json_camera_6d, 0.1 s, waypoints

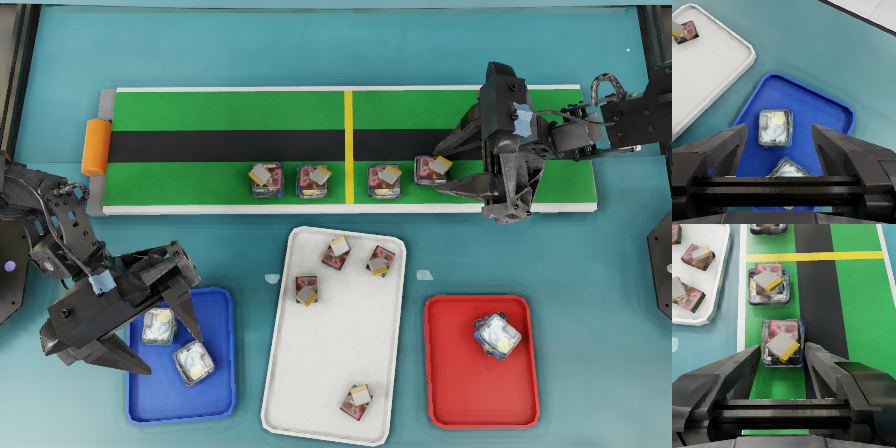R 131 -66 687, -73 16 66, 3 -96 27, 36. L -180 136 609, 42 77 48, -83 54 -15, 57. Camera 685, 0 -28 -96
{"right": {"position": [0.131, -0.066, 0.687], "rotation": [-0.682, -0.216, -0.699, 0.030, -0.963, 0.268], "gripper": 0.036}, "left": {"position": [-0.180, 0.136, 0.609], "rotation": [0.370, 0.336, -0.866, -0.830, 0.538, -0.146], "gripper": 0.057}}

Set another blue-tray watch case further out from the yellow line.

{"right": {"position": [0.133, -0.060, 0.688], "rotation": [-0.688, -0.206, -0.696, 0.016, -0.963, 0.269], "gripper": 0.000}, "left": {"position": [-0.179, 0.137, 0.610], "rotation": [0.377, 0.326, -0.867, -0.827, 0.540, -0.157], "gripper": 0.058}}
